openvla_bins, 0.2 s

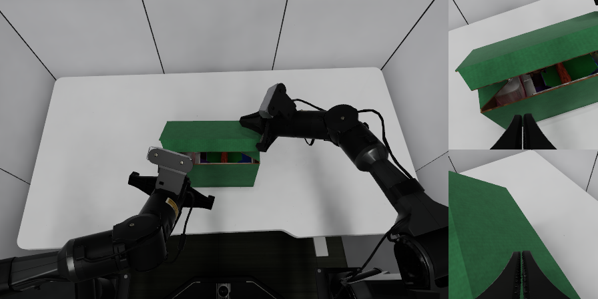R 50 -65 699, -79 -9 60, 42 -79 44, 0. L -90 50 627, 11 -37 92, 95 30 1, 0. Camera 880, 0 -42 -91

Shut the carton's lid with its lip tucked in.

118 120 137 114 135 131 0 128 128 128 128 128 128 0
